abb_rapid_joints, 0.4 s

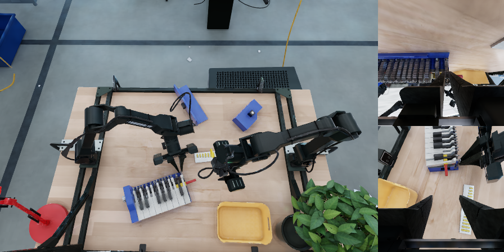R joints 12 88 65 -38 -3 -4, -83 -99 139, -14 46 -88, 96 28 -1, 54. L joints 12 119 73 -35 53 -102, -56 55 55, -75 -25 -61, 32 -95 -1, 9. Camera -293 -2 1013, 42 2 -91, 1 -100 -2
T_ROB_R: MoveAbsJ [11.6,88.2,65.1,-38.5,-3.0,-4.0], vmax, fine, tool0;
T_ROB_R: g_MoveTo 54.2;
T_ROB_L: MoveAbsJ [12.2,119.1,72.8,-34.7,52.5,-101.5], vmax, fine, tool0;
T_ROB_L: g_MoveTo 8.5;

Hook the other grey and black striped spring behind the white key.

T_ROB_R: g_MoveTo 55.3;
T_ROB_L: MoveAbsJ [12.2,118.8,73.0,-34.6,53.0,-101.6], vmax, fine, tool0;
T_ROB_L: g_MoveTo 0.0;
